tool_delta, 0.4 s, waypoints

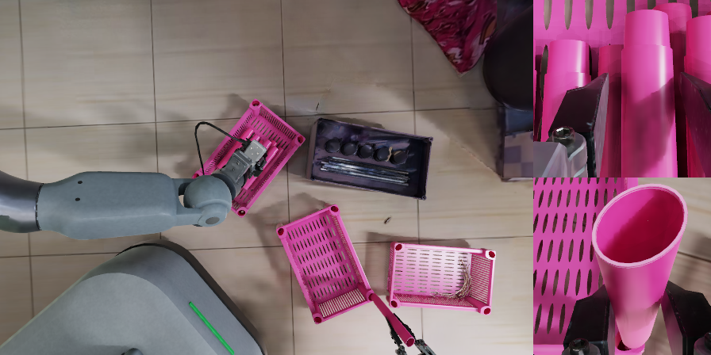R 321 583 -362, -34 62 71, 90 -1 44, 22. L -12 713 83, 36 82 45, 78 0 -62, 33. Camera 750, 0 100 0, 100 0 0

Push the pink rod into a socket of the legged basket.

R506496485502510501478 L500500500500500500499
